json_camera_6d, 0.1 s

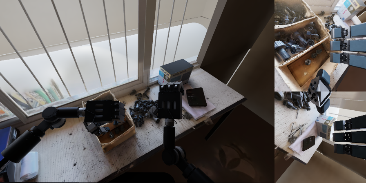R 168 38 727, 40 14 91, -60 79 14, 41, tips -113 -63 133, -108 -111 133, -83 -129 132, -61 -149 125. L -133 184 700, -2 53 85, 75 -55 36, 32, tips -113 68 129, -101 104 129, -78 122 128, -55 141 119. Base. Camera 779, 0 -71 -71
{"right": {"position": [0.168, 0.038, 0.727], "rotation": [0.693, 0.600, -0.400, -0.599, 0.788, 0.145], "gripper": 0.041, "thumb": [-0.113, -0.063, 0.133], "index": [-0.108, -0.111, 0.133], "middle": [-0.083, -0.129, 0.132], "ring": [-0.061, -0.149, 0.125]}, "left": {"position": [-0.133, 0.184, 0.700], "rotation": [-0.658, -0.645, 0.388, 0.753, -0.553, 0.357], "gripper": 0.032, "thumb": [-0.113, 0.068, 0.129], "index": [-0.101, 0.104, 0.129], "middle": [-0.078, 0.122, 0.128], "ring": [-0.055, 0.141, 0.119]}, "base": [0.000, 0.000, 0.000]}

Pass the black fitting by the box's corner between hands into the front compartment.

{"right": {"position": [0.169, 0.038, 0.727], "rotation": [0.693, 0.599, -0.400, -0.598, 0.788, 0.145], "gripper": 0.040, "thumb": [-0.113, -0.063, 0.133], "index": [-0.108, -0.111, 0.133], "middle": [-0.083, -0.128, 0.132], "ring": [-0.061, -0.148, 0.125]}, "left": {"position": [-0.133, 0.178, 0.693], "rotation": [-0.657, -0.647, 0.387, 0.753, -0.554, 0.354], "gripper": 0.032, "thumb": [-0.113, 0.068, 0.129], "index": [-0.102, 0.104, 0.130], "middle": [-0.078, 0.123, 0.128], "ring": [-0.055, 0.141, 0.119]}, "base": [0.000, 0.000, 0.000]}
